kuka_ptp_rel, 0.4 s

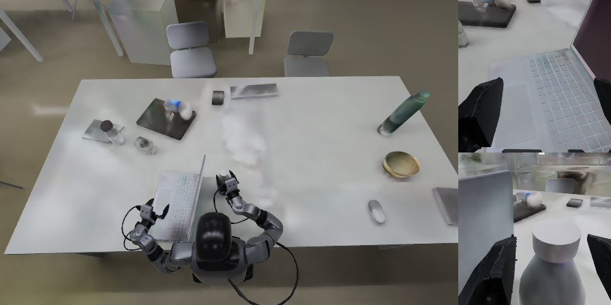R joints -42 -36 34 -35 59 28 -46, 347 -16 226, 92 39 -5, 39 -92 -1, 60. L joints 1 27 62 -35 -10 55 -73, 231 289 161, 90 -34 -27, -33 -94 6, 80. Camera -83 -29 1189, 50 -1 -87, -1 -100 1

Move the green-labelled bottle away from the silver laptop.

R: PTP_REL {A1 -0.02, A2 -0.11, A3 0.16, A4 -0.10, A5 0.10, A6 0.05, A7 0.07}
R: GRIP(20.5)
L: PTP_REL {A1 0.95, A2 0.05, A3 0.18, A4 0.84, A5 -0.33, A6 -2.03, A7 -1.33}
L: GRIP(40.3)
